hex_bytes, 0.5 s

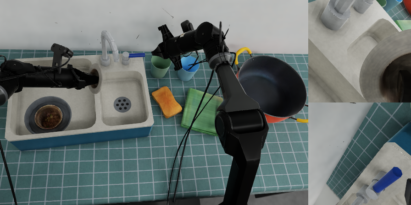R 100 678 522, -53 78 32, 47 59 -66, 0. L -95 684 406, 82 48 32, 57 -58 -58, 10. Camera 866, 12 89 44, 99 -13 0

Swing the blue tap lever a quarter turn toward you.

7F375887B83A7FD934FFF800800800800800800FFF
